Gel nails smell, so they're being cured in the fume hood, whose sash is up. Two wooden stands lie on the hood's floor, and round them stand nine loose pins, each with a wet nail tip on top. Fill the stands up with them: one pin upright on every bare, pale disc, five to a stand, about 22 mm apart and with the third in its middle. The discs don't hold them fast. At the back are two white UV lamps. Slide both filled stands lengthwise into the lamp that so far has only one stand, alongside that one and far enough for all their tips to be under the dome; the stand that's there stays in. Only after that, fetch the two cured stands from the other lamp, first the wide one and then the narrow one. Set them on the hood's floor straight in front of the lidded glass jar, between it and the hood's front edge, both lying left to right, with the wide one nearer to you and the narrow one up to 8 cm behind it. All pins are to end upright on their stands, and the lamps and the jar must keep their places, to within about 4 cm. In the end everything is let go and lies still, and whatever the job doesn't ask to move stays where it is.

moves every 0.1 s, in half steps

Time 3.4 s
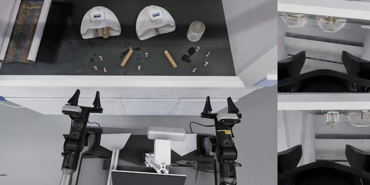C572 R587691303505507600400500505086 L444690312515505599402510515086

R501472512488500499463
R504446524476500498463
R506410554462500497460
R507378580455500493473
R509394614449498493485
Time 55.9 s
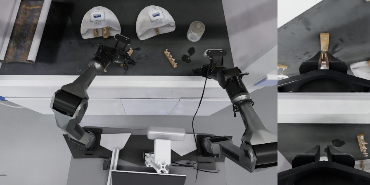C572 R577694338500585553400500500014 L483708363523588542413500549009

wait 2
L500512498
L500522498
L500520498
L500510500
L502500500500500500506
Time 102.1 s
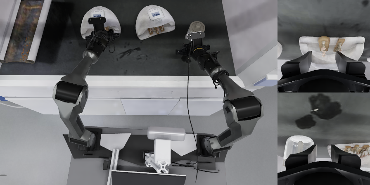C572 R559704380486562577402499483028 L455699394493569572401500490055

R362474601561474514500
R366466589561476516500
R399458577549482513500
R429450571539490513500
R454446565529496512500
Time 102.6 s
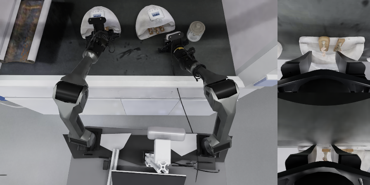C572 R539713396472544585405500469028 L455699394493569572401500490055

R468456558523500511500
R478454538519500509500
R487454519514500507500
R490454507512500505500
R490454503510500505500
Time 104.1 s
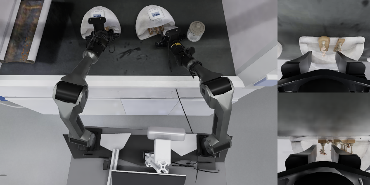C572 R535709402471536589405500469028 L455699394493569572401500490055

hold
hold
R501502508
R499504516
R497504522
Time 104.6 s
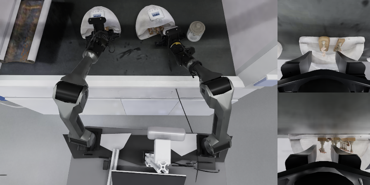C572 R534707403470534589405500468028 L455699394493569572401500490055

R500510524
R499518522
R501520518494502498500
R501518516494502498500
R501516516
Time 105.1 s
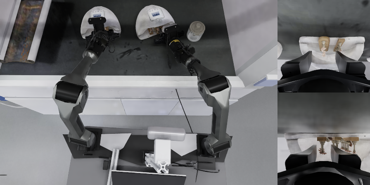C572 R533708406470533589405500468028 L455699394493569572401500490055

R501516516
R501516516
R503518512
R503520510
R504518506
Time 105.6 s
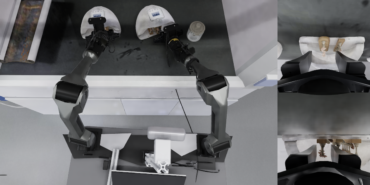C572 R533709409470534589405500468028 L455699394493569572401500490055

R504514504
R504512504
R504510504
R504510504
R504510502
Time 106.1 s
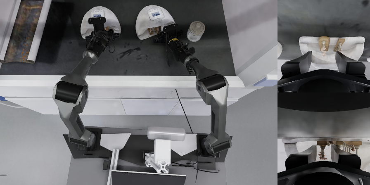C572 R533710409470535589405500468028 L455699394493569572401500490055

R504506502
R504502502
hold
hold
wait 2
R500500500500500500491
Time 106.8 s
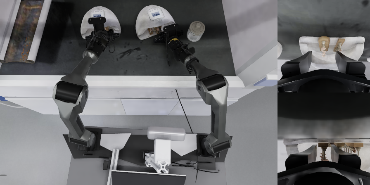C572 R533711409471536589405500469026 L455699394493569572401500490055

R498502500500500500491
R498502500500500500495
hold
R498500498502500500489
R498500498502498500489
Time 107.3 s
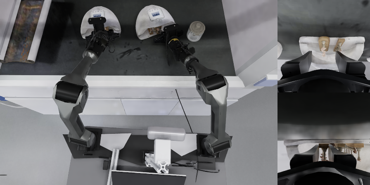C572 R533711409471536589405500469018 L455699394493569572401500490055

R498494496502498500491
R500490494500500500492
R503490486500500500492
R507492480
R506492474
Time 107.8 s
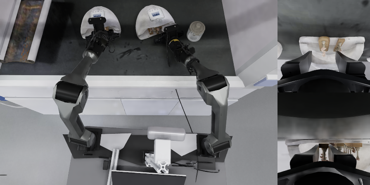C572 R534711408471537588405500469018 L455699394493569572401500490055

R508492471
R508492469
R508492469
R511492461
R515494453
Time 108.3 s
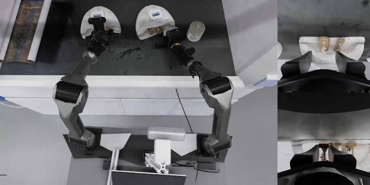C572 R536711401471537588405500469018 L455699394493569572401500490055

R516494445
R518494443
R518494443
R518494445
R518494445
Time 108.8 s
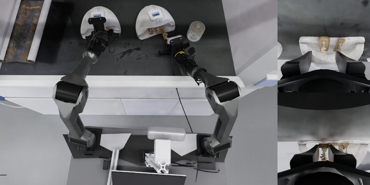C572 R540711389471537588405500469018 L455699394493569572401500490055

R518494445
R522496444
R525500446
R533502452502502500490
R539504455502504500490
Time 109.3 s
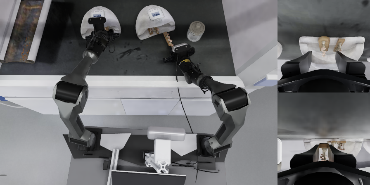C572 R545709378472536589405499470018 L455699394493569572401500490055

R545504459500506500490
R548506461
R548508463500504500490
R548510465500504500490
R544514467500506500490
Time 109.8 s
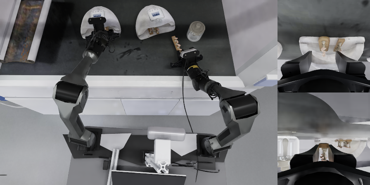C572 R555708371476536590404500474018 L455699394493569572401500490055

R542518469
R529526478
R515534485
R503530492
R502528494
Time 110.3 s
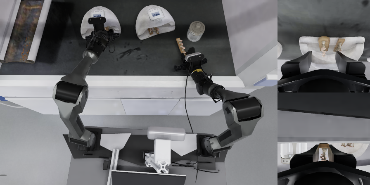C572 R559708368477534591403501475018 L455699394493569572401500490055

R500528496
R500530496
R500530496
R500530496
R500524496
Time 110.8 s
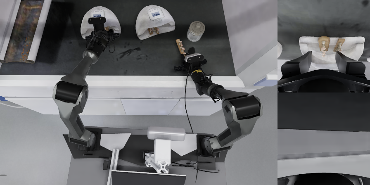C572 R559711367477535591403500475018 L455699394493569572401500490055

R500514498
R502506500
R502500500
hold
hold
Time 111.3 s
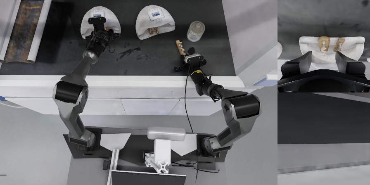C572 R559712367477536590403500475018 L455699394493569572401500490055

hold
R500504500
R500510500
R500508500500502500514
R500506500500502500512
R500502500500502500508
hold
